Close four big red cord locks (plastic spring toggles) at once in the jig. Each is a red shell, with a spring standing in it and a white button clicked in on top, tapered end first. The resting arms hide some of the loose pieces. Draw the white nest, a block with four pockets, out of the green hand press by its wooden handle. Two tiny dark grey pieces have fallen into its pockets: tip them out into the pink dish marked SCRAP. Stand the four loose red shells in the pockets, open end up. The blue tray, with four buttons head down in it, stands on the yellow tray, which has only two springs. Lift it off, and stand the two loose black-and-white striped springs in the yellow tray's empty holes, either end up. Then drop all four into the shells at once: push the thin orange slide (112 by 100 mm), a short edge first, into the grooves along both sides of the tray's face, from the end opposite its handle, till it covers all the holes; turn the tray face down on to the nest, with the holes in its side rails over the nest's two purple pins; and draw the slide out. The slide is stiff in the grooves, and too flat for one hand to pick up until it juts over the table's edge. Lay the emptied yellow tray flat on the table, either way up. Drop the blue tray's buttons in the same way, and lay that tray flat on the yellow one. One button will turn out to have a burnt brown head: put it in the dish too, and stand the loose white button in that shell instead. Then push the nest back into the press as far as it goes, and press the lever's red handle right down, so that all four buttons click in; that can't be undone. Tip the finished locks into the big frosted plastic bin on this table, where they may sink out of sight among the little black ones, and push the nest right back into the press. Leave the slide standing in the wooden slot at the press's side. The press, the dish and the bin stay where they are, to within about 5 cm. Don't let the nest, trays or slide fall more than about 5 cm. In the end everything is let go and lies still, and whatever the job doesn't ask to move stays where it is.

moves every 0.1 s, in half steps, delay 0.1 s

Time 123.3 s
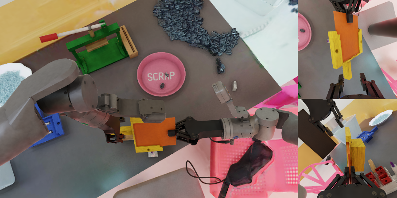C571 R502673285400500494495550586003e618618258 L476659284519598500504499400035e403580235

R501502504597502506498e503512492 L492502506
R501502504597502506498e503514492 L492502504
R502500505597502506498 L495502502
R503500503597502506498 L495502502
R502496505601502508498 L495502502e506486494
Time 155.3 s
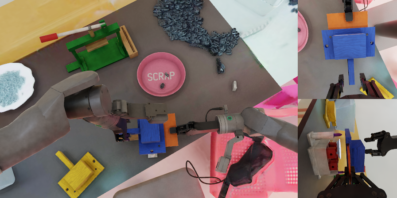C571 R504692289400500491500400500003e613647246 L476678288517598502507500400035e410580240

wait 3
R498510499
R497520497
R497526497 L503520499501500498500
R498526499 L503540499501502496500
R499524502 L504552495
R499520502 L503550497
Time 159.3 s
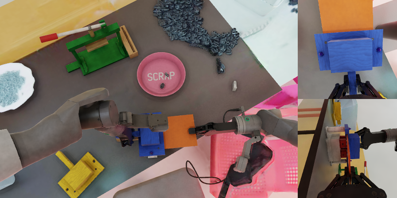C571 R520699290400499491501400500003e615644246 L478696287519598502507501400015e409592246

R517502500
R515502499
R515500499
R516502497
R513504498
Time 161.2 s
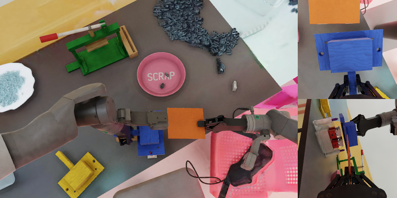C571 R525693297401490505511402519003e616644244 L477688287519598501503500400015e408587242

R472478543474518514498 L451478483500526500490
R471482541477514511498 L435486480500528500490
R474482538482512511498 L436492478500524500490
R472482537483512511498 L438496478502520501490e459502460
R469484540482512511498 L434502477500522500490e456510457
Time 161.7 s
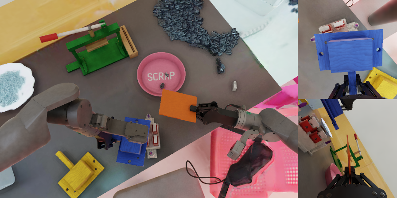C571 R519689308404482523525410536003e614648243 L463684282518598497480501402015e401582234

R468484544482514509498 L433504473498522499490
R478488528490508505498 L455504482500512500490
R476488528489508507498 L455506482500512500490
R469486540484512509498 L442510478500520500490
R463484544482512511498 L429512473499520502490e459526454
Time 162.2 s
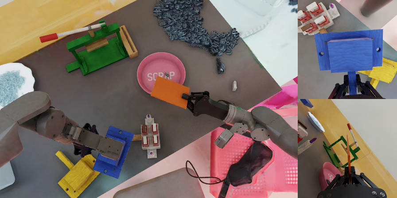C571 R513687318409480536535418545003e611651245 L448686277517598494463501407015e393584225

R473488529489506507498 L455508482500512500490e467526467
R472488531489508507498 L462512481499514497490
R467488546484512509498 L448518478500522500490
R460484549482512511498 L433522475500522500490
R472488533489508507498 L457514483498512499490e476526471
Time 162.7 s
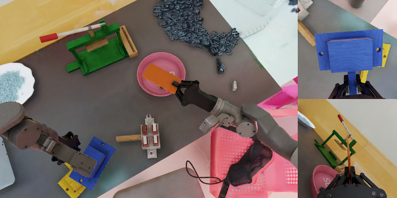C571 R505685329414480548546428552003e607655247 L434689271515598491447501415015e386588216

R469488534489508507498 L463518485498514499490e480532478
R463490551480514510498 L460528486501524498490
R459484551482514511498 L455532482500524500490
R455484550482512511498 L474522489498514499490
R453488556479514512498 L489514494498508499490
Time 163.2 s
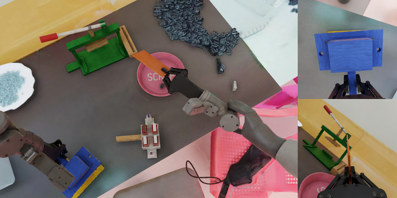C571 R497683340422483560557440557003e600661249 L425694268513598488434500425015e382593211

R458486549483512511498 L494510498e493518495
R460490549482514511498 L499506497e494518494
R459494558479516512498e444534508
R460490548483512511498e447530507
R463492551481514512498
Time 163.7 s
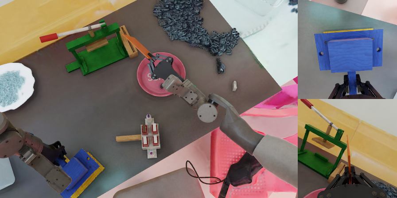C571 R487682353432488572569456558003e589668253 L424695268513598488432500426015e381595211

R461496558475518512498
R466492543482514511498
R467492541483514511498
R467502548476516513498
R471494534483512511498
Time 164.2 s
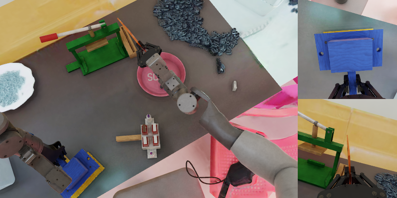C571 R479684365444498583581476554003e576672255 L424696268513598488433500426015e381595211

R479496531486512510498
R481506531482514509498
R478500528484512509498
R485496520489508507498
R488500515490508505498
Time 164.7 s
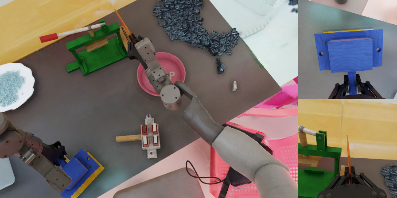C571 R474685371452505588587488548003e565674258 L424696268513598488433500426015e381595211

R491502514490508505498
R489502513489506507498
R493502514489508507498
R494500513492506506498
R493500508494504504498
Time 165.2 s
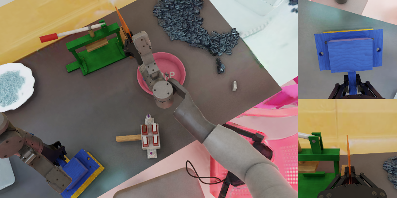C571 R473687374458511590590496543003e560675258 L424696268513598488433500426015e381595211

R495500507495504502498
R496500505495504502498
R496498505495504502498
R497498503
R497496503
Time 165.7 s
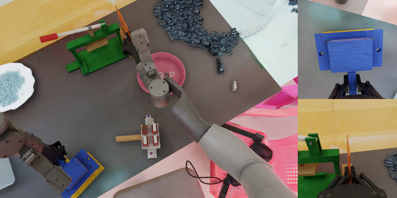C571 R472688375461515591592500540003e557675258 L424696268513598488433500426015e381595211

R499496502
R499496502
R499496502
R499496502
R499496502
R499496502
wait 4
R500520500498498499498 L500514500
R499536502 L499524497
